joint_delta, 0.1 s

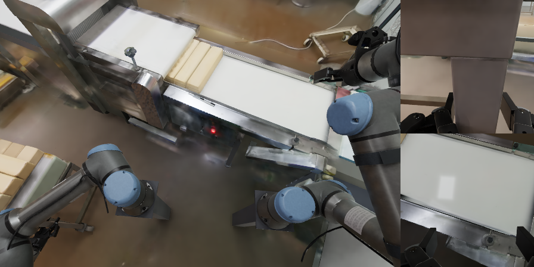R joints -73 -53 -112 -77 82 15, 368 -371 427, 49 0 -87, -1 -100 -1, 88. L joints 42 -186 -49 -102 48 163, -113 890 -365, 96 -5 -29, -5 -100 0, 53. Camera -119 29 920, 46 2 -89, 9 -100 2

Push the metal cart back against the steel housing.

R500500500500500500501 L499506478507507507499
